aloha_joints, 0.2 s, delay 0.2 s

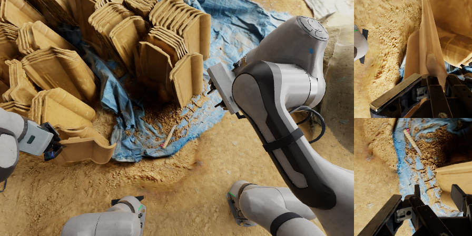R joints -7 -33 16 -128 27 100 70, 384 -135 440, 5 33 -94, 92 36 18, 50. L joints -5 -44 20 -139 13 95 82, 301 430 381, -2 -1 -100, 96 27 -2, 9. Camera 148 30 1015, 30 -4 -95, -13 -99 0
[-0.083, -0.777, 0.345, -2.432, 0.224, 1.663, 1.439, 0.11, -0.127, -0.582, 0.271, -2.231, 0.469, 1.741, 1.215, 0.56]

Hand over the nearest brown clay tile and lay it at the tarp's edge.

[-0.187, -0.724, 0.195, -2.284, 0.059, 1.583, 1.324, 0.00, -0.146, -0.494, 0.330, -2.146, 0.651, 1.726, 1.605, 0.48]
